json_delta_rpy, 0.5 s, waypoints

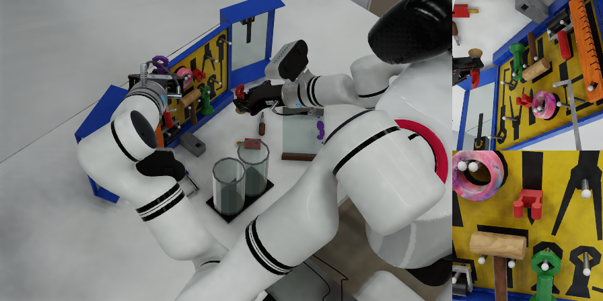R 446 -44 95, 78 19 -59, 24 -97 0, 15. L 431 169 331, 58 -62 -53, 74 67 1, 13. Camera -146 582 1050, 43 -42 -80, -70 -72 0

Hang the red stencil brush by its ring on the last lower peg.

{"right": {"position": {"x": 35.3, "y": 7.2, "z": -10.1}, "rotation": {"roll": 0.2, "pitch": -0.5, "yaw": -4.3}, "grip": 0.00}, "left": {"position": {"x": -1.3, "y": 12.2, "z": 0.7}, "rotation": {"roll": -0.6, "pitch": -0.1, "yaw": 1.1}, "grip": 0.00}}
